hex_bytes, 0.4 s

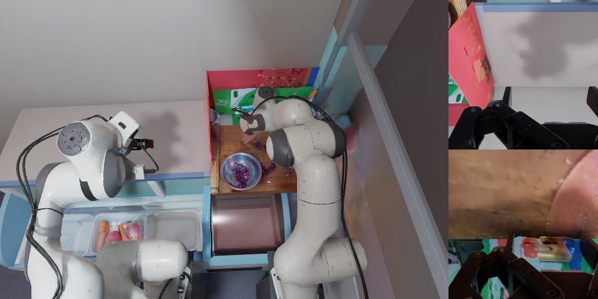R 150 1127 827, -1 97 26, -100 0 -4, 78. L -313 731 448, 0 88 48, -100 2 -3, 87. Camera 1136, -2 86 51, 100 2 0

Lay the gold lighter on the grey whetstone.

8077FC80480080080026C800800800800800800016
